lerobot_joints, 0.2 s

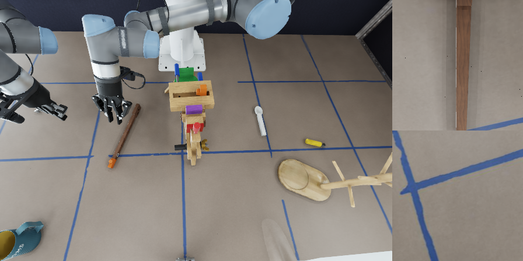R joints 54 -81 108 -87 123 64, 485 -440 151, 1 -1 -100, -31 -95 0, 0. L joints -20 -170 -50 -109 -80 122, 497 -255 142, 45 -15 -88, 31 95 0, 32. Camera 807 5 703, -41 7 -91, 6 100 5
{"right_j1.pos": 53.9, "right_j2.pos": -81.1, "right_j3.pos": 108.4, "right_j4.pos": -87.2, "right_j5.pos": 122.5, "right_j6.pos": 64.1, "right_grip.pos": 0, "left_j1.pos": -20.2, "left_j2.pos": -170.0, "left_j3.pos": -49.6, "left_j4.pos": -108.8, "left_j5.pos": -79.7, "left_j6.pos": 121.5, "left_grip.pos": 37}

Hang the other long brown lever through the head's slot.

{"right_j1.pos": 53.9, "right_j2.pos": -81.1, "right_j3.pos": 108.4, "right_j4.pos": -87.2, "right_j5.pos": 122.5, "right_j6.pos": 64.1, "right_grip.pos": 0, "left_j1.pos": -19.6, "left_j2.pos": -169.4, "left_j3.pos": -49.9, "left_j4.pos": -109.3, "left_j5.pos": -79.3, "left_j6.pos": 121.3, "left_grip.pos": 37}
